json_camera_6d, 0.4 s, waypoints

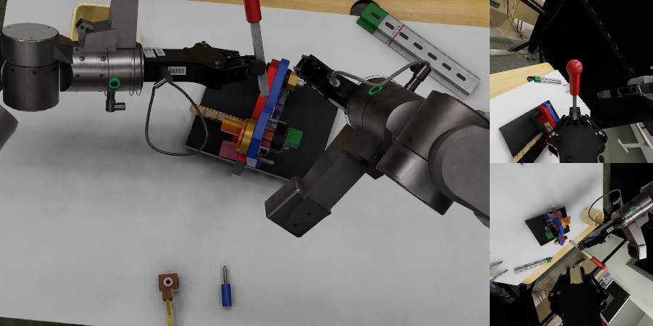R 76 -97 843, -30 -34 89, -72 -53 -44, 24. L 13 -117 912, 96 -3 28, 27 45 -85, 8. Camera 1087, 0 -20 -98
{"right": {"position": [0.076, -0.097, 0.843], "rotation": [-0.624, 0.777, 0.084, -0.721, -0.532, -0.443], "gripper": 0.024}, "left": {"position": [0.013, -0.117, 0.912], "rotation": [0.099, -0.891, -0.443, 0.266, 0.452, -0.851], "gripper": 0.008}}

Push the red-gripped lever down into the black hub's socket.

{"right": {"position": [0.043, -0.115, 0.830], "rotation": [-0.265, 0.907, 0.327, -0.926, -0.143, -0.351], "gripper": 0.024}, "left": {"position": [0.013, -0.117, 0.912], "rotation": [0.099, -0.890, -0.444, 0.266, 0.454, -0.850], "gripper": 0.000}}
